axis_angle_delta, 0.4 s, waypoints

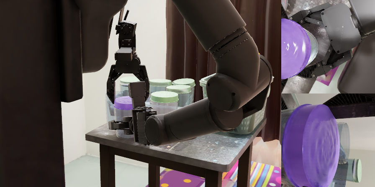R 321 76 37, 62 74 -26, 77 -64 0, 82. L 304 59 105, -1 1 -100, -47 88 1, 89. Camera -621 -570 405, 82 52 -23, 53 -85 0

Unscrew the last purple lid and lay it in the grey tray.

right position: 0.0 0.0 0.1; rotation: 0.86 -0.28 0.43 0.1; gripper: 6.2
left position: 0.0 -0.1 0.0; rotation: -0.01 -0.01 1.00 27.5; gripper: 7.0
